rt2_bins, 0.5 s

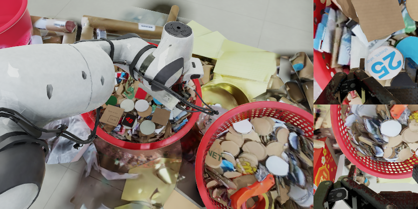R 351 -363 407, 51 1 -86, 1 100 2, 88. L 557 92 179, 0 0 -100, 34 94 0, 65. Camera 157 5 876, 46 17 -87, 33 -94 0

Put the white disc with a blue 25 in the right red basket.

0 128 128 128 128 128 128 0 128 128 128 127 129 128 116
